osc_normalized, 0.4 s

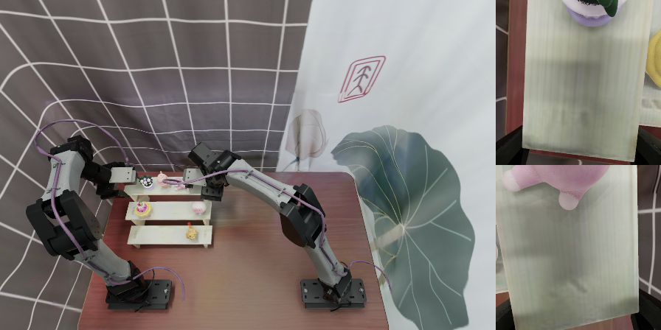R 319 91 156, 24 29 -93, 97 -8 22, 66. L 318 380 163, 12 -36 -93, -99 -8 -10, 67. Camera -122 -48 994, 53 1 -85, 0 -100 -1

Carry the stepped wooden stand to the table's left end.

[-0.001, -0.003, -0.001, -0.003, 0.003, 0.000, -0.78, 0.009, 0.001, 0.007, 0.002, -0.013, 0.000, -1.00]
